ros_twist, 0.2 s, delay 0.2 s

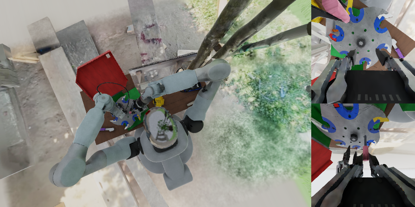R 223 148 641, -13 69 -71, -98 -19 0, 16. L 265 220 599, -6 -3 -100, -46 89 0, 54. Camera 51 23 1626, 17 -7 -98, -37 -93 0

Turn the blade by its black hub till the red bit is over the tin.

right_twist: {linear: {x: -0.011, y: 0.045, z: -0.018}, angular: {x: 0.00, y: 0.00, z: 0.00}}
right_gripper: {position: 0.000}
left_twist: {linear: {x: -0.007, y: 0.064, z: 0.006}, angular: {x: 0.02, y: -0.04, z: 0.18}}
left_gripper: {position: 0.060}
